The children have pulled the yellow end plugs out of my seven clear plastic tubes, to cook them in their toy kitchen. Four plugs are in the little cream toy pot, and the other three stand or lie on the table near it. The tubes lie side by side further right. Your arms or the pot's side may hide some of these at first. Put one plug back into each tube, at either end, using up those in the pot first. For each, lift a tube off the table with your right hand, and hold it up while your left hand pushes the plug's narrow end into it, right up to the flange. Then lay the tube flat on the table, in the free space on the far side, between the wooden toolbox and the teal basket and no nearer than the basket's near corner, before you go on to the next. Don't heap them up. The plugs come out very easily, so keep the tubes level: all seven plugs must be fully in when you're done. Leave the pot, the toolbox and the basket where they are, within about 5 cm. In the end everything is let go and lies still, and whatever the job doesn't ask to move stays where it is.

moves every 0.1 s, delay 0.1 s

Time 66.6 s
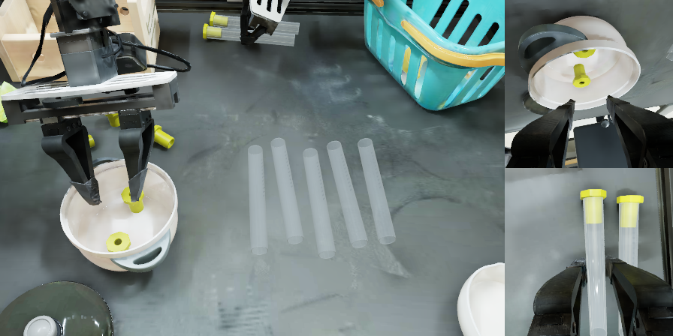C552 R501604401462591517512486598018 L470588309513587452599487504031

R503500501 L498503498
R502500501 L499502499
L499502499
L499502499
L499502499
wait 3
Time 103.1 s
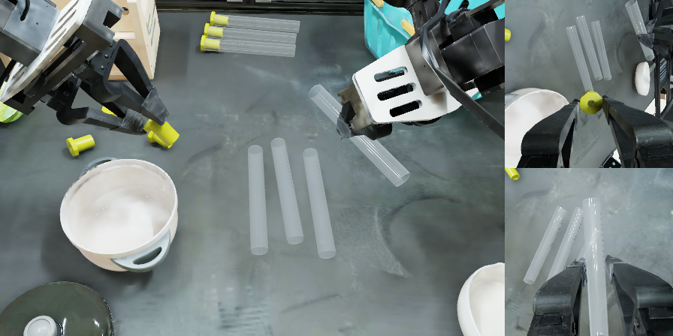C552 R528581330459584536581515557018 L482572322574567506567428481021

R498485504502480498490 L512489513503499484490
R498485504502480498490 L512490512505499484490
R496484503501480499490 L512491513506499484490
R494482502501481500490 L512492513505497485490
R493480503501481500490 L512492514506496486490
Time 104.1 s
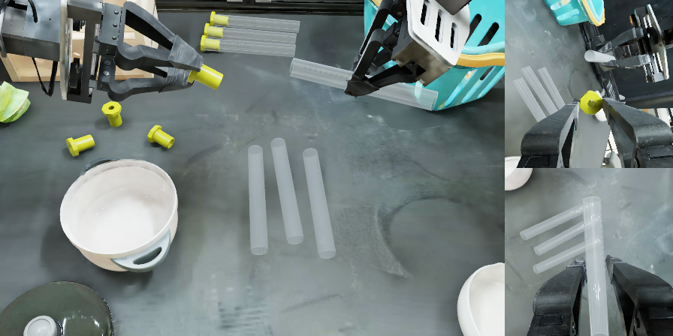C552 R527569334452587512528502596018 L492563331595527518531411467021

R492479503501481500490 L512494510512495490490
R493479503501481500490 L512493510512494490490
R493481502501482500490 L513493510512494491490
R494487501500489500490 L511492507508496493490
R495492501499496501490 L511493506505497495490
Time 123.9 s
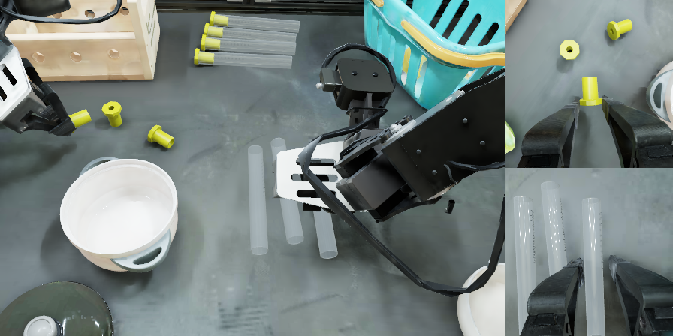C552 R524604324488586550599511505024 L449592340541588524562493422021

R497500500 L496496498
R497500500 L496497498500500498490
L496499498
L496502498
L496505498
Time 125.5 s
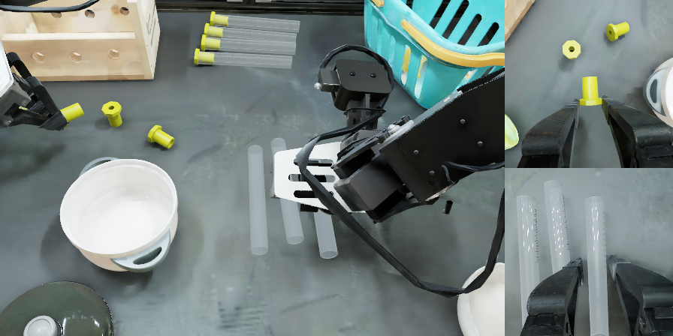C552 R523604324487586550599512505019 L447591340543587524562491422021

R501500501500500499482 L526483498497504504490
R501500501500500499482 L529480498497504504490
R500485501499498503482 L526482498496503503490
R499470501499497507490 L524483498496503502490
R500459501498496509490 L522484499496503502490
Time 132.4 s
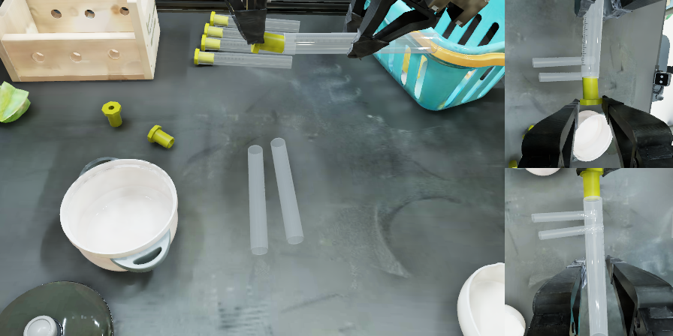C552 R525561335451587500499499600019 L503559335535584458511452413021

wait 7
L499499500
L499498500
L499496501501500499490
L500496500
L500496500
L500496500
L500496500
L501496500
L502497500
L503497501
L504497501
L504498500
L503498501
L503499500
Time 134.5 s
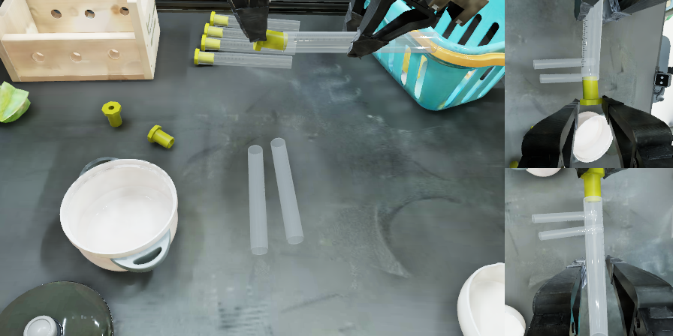C552 R525561335451587500499499600019 L504558335535584458511452413021

L503499501
L502500501
L502500500
hold
hold
hold
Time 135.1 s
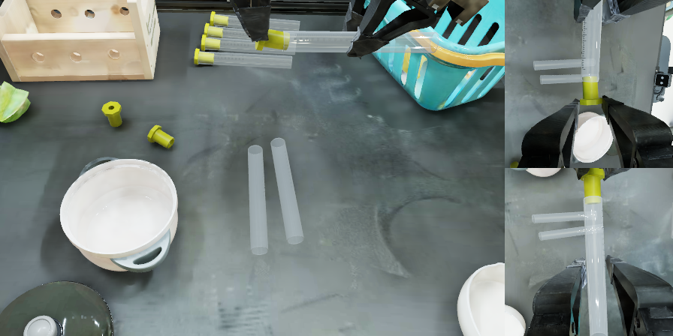C552 R525560335450587500499499600019 L504558335535584458511452413021

hold
L501501499500500498490
L502503499500499497490
L502504499500499494490
L500506499501500492490
L502505499501500490490
L502505500500500489490
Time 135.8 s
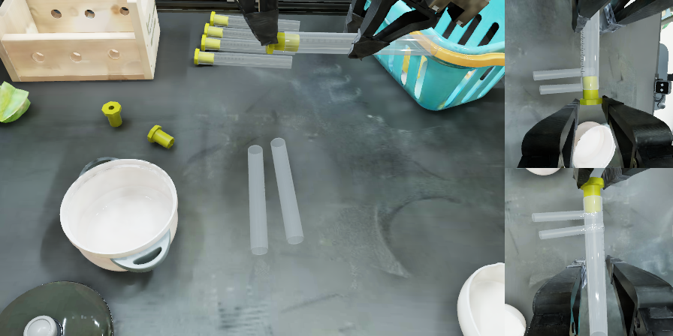C552 R525561335451587500499499600019 L507559335544580459506452413021

L501505500500500490490
L501503500500499491490
L501502501500499494490
L502501500500500496490
L503501500
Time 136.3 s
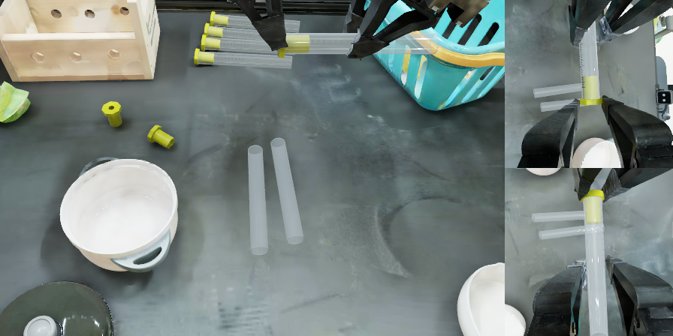C552 R525561335451587500499499600018 L509560335553574459501451413021

L504501500
L504500499
L503500500
L503501500
L503501500
L503501500
L503501500
L503501500
L503501500
L503501500
L503501500
L503501500
L503501500
L503501500
L503501500500500499526
L503501500500500499526
L502501500500500499521
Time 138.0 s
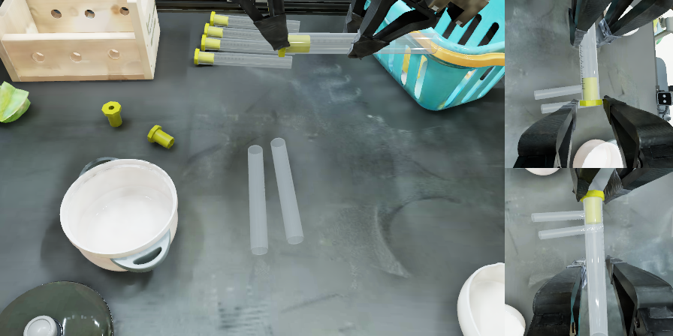C552 R525561335451587500499499600018 L511560335555573459501451413042

L499503499
L498503499
L498503499
L498503499
L484504500502501501488
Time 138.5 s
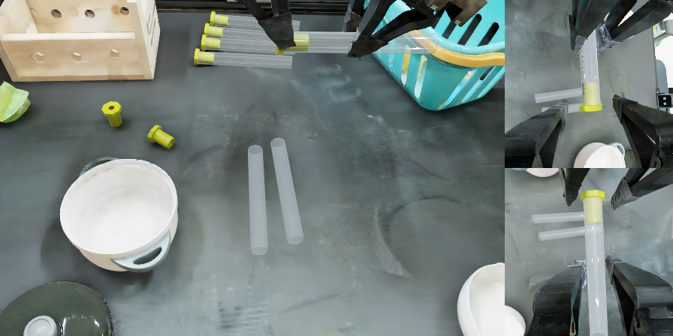C552 R525561335451587500499499600018 L511560335555573459500451413045

L469507500503502501488
L460504501504502499493
L460508509510503498500
L461515514514505498500
L474512511511503499500
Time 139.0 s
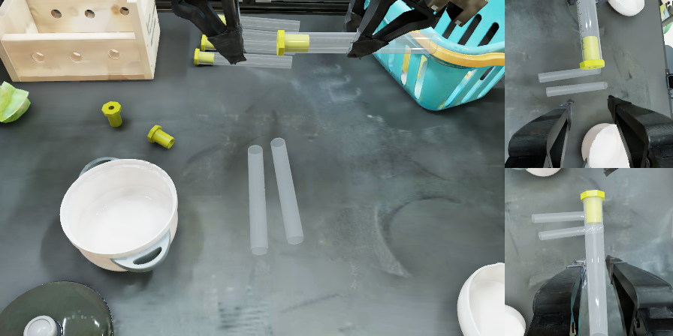C552 R525561335451587500499499600018 L497565336553577464493461408034

R493509511 L478511510510503499500
R487518522502501500490 L478512509510504499500
R483525530503502500490 L476513511512505499500
R488518525502503500490 L482509509508503500500
R487517525502503501490 L482510509508503500500
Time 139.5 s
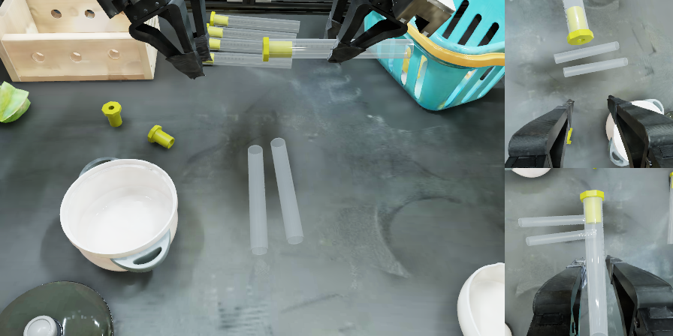C552 R521567342451587502499497600018 L490570339552581472485476404034

R485521528503502500490 L479513509510504500500
R482524534503502501490 L476515510511505500500
R488517526502502500490 L482510509508503501500
R488517526502503501490 L482511509508503501500
R485519528503502501490 L479513509509505501500
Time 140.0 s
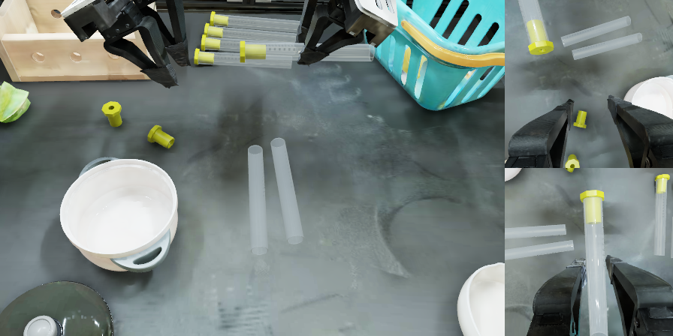C552 R515575351451587506501494600018 L483575342550584479477489403034

R483524534503503500490 L476514510511506501500
R488516527502503501490 L482511508507503501500
R489517526503502501490 L482513509507504502500
R486520528503502501490 L479515509508506502500
R484523534503503500490 L475518510510507502500
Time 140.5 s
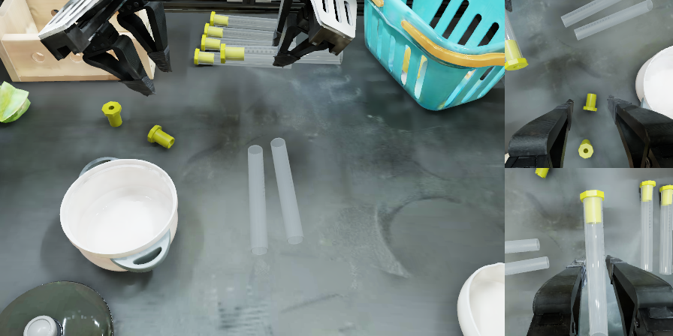C552 R509584361450586510502490599018 L476581345547587485466502406034

R484525535503503500490 L478526508508507505500
R484525534503502500490 L482532506506507507500
R486521529503502500490 L486533503504506508500
R489519525502502500490 L490523502502503505500
R491518520 L493513500500501503500
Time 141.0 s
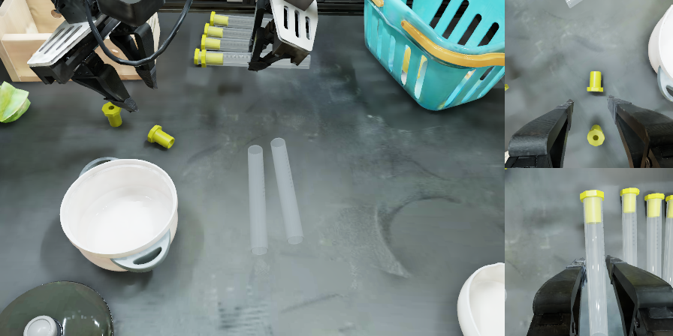C552 R502595373452586514504486599018 L471590348541591490456510411034

R493517517 L495507499
R495511514501502500490 L495506499
R496509510 L495506499
R498508508501501499490 L495506499
R498507507 L496504499
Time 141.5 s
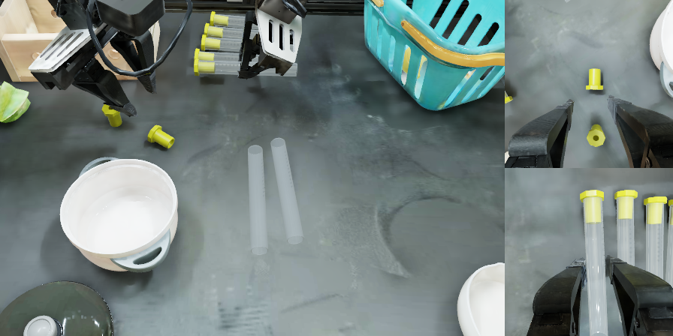C552 R499601376453587515504486599018 L470591347540591489456509411034

R498506506 L497503500
R499505504499501500490 L498502500
R496503504 L498501500
R495504504
R498503504
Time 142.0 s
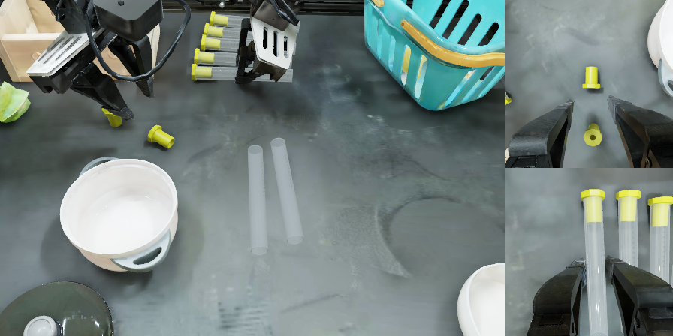C552 R498604377453587514505486599018 L469592347539591489456509411034

R500502502
R501502502
R501502502
R502501502
R502501501
R502501501
R502502501
R502501501
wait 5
R501501501500499499514 L501504500500501501500
R501501501500500499506 L502509500499502502500
L503513499498503503500
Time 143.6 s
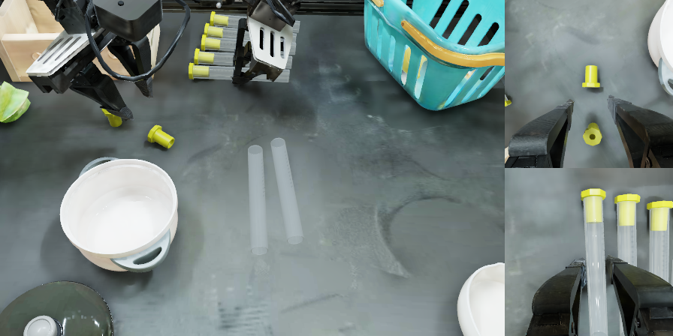C552 R497604378453587515505486599026 L469593347538592489456507411034

L505514499498504503500
R499497500501499501500 L507511500499503503500
R498494499 L508509501499502502500
R497490499501499502500 L509508500500502501500
R497485499 L509508499499502501500
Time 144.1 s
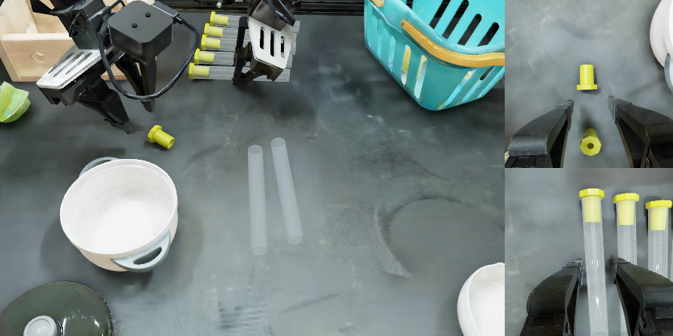C552 R497604378453587515505486599025 L469599347533593485453502412034

R497470494501501504500 L509506499
R498457489501504506500 L508504499500502500500
R498455488501504507500 L508502499
R499466481497508504500 L509502499500503500500
R502478475492513501500 L509503499
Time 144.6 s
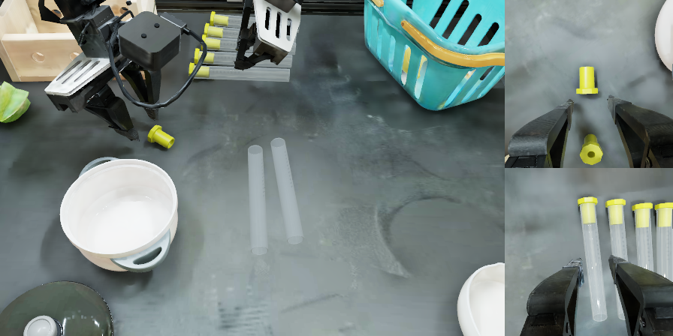C552 R499594375451585517513488598024 L470601346531594484453500412034

R504484472491516500500 L508503499
R505487472492517499500 L507502498
R505488473493517499500 L508502498501502500500
R505489473493517499500 L508502499
R505489473494517499500 L507501499
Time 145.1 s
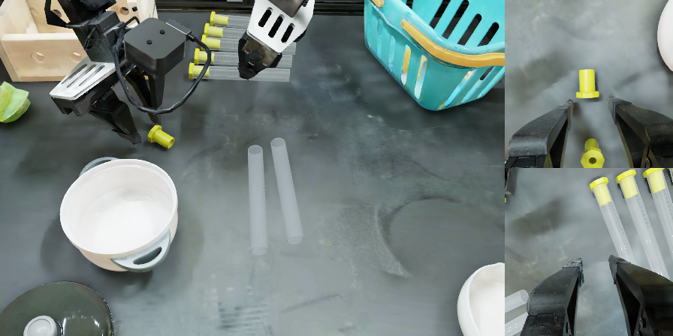C552 R502593365459590518542502591024 L470603346530594483452500412034

R506490473495518499500 L507499500
R506489473496518500500 L507499500
R506489472497519500500 L507499500
R506489472498519501500 L506499499
R507490472499519501500 L505499499
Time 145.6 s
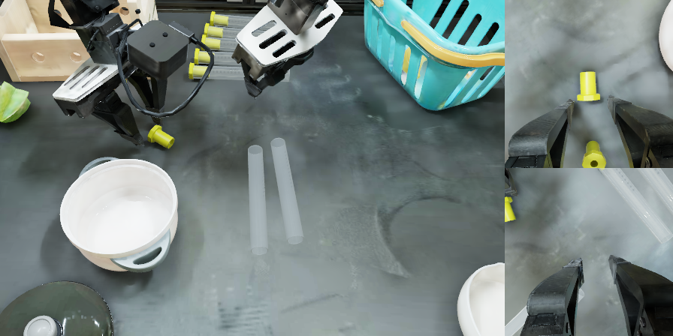C552 R506592354468592522570507571024 L471603346530594483451500413034

R507490472500518502500 L503500500
R508490472500518502500 L502500500
R508491471501518503500
R508491472502519504500
R508492472504518505500
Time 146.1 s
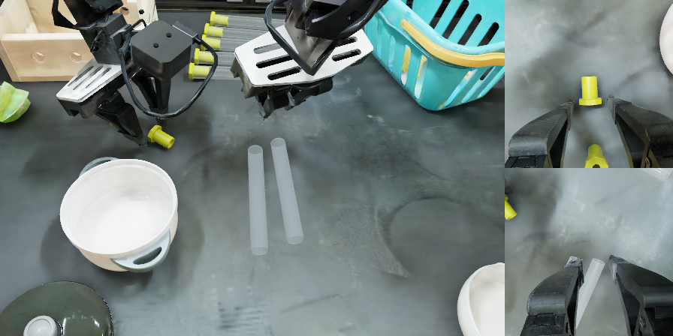C552 R511591343475592531590510543024 L472603346530594483451501413034

R508492471504518506500
R507493472505516507500
R506494475505514507500
R504494481505509506500
R503498486504506504500
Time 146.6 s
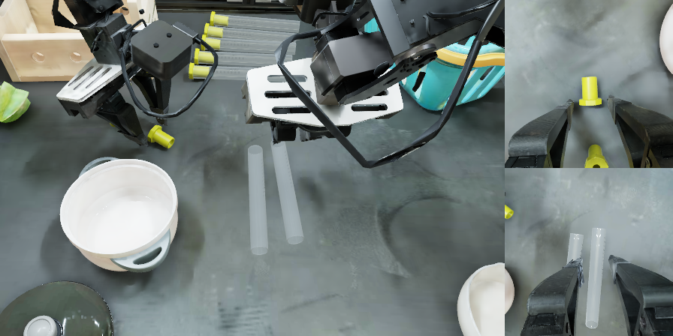C552 R514591333477588542597517518024 L472603346530594484451501413034

R501501490503504502500
R501504492503503501500
R501506493503502500500
R500507492503501500500
R501507493503501499500
